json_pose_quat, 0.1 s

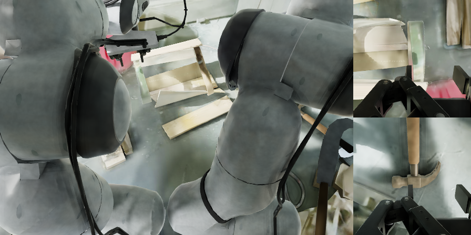R 451 -431 118, -10 -9 -99, -64 77 -1, 61. L 491 146 247, 4 2 -100, -29 96 0, 60. Camera -124 -39 930, 51 4 -86, 4 -100 -2
{"right": {"position": [0.451, -0.431, 0.118], "rotation": [0.063, 0.338, -0.939, 0.027], "gripper": 0.061}, "left": {"position": [0.491, 0.146, 0.247], "rotation": [0.019, -0.147, 0.989, 0.005], "gripper": 0.060}}

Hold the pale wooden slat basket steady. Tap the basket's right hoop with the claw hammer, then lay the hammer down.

{"right": {"position": [0.466, -0.438, 0.112], "rotation": [0.064, 0.336, -0.940, 0.021], "gripper": 0.060}, "left": {"position": [0.498, 0.137, 0.244], "rotation": [0.001, -0.159, 0.987, -0.001]}}
